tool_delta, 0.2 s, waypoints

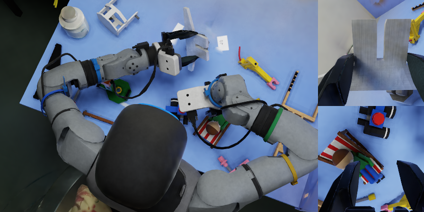R 119 872 202, -16 99 6, -17 -8 98, 44. L 89 856 347, 95 14 30, 11 73 -68, 60. Camera 1008, 0 98 22, 100 0 0

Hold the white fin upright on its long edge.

R495527494484524517501 L506493500503502501459
